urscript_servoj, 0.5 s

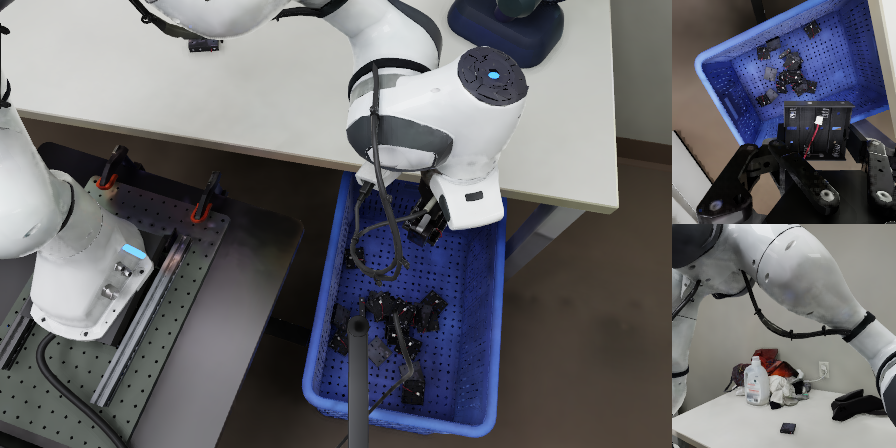R joints -38 16 -33 -124 12 138 26, 182 -532 116, -1 0 -100, 96 -28 -1, 63. Camera -152 -481 831, 37 12 -92, 30 -95 0
servoj([-0.6703, 0.2811, -0.5764, -2.1667, 0.2015, 2.4105, 0.4566])
rq_move(74)

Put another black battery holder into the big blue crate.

servoj([-0.7187, 0.3341, -0.5753, -2.1078, 0.2542, 2.3902, 0.3573])
rq_move(190)
